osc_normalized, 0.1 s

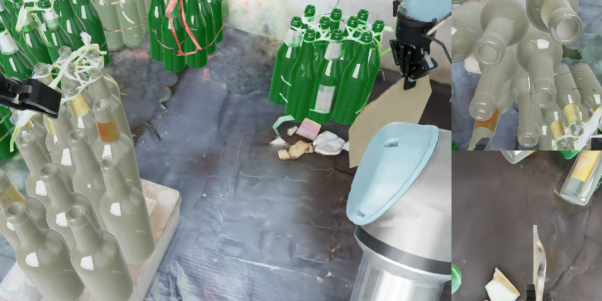R 755 -295 246, -6 -21 -98, -90 -42 15, 7. L 374 341 426, 50 -1 -87, -1 100 -2, 87. Camera -4 1 850, 63 9 -77, 16 -99 2

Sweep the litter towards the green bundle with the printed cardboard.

[0.002, 0.002, 0.001, 0.000, 0.000, 0.000, 1.00, 0.000, 0.000, 0.000, 0.000, 0.000, 0.000, -0.99]
